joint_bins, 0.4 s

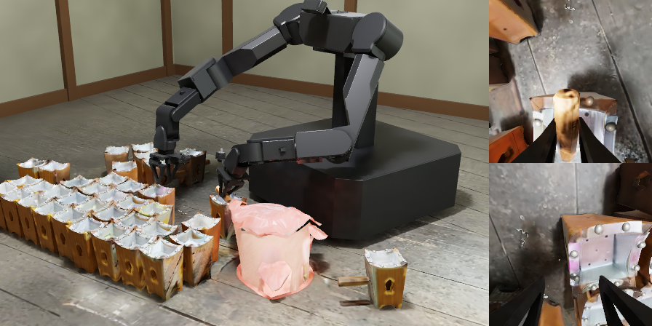R joints -59 20 75 -40 23 62 -1, 550 -236 169, 13 4 -99, 93 34 13, 56. L joints 31 -7 -49 65 8 -44 -48, 425 -42 150, 18 -39 -90, -98 -7 -17, 22. Camera 1383 1485 916, -53 -78 -34, -83 56 0

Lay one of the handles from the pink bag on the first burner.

129 122 133 141 134 120 118 144 129 128 128 127 128 127 128 105
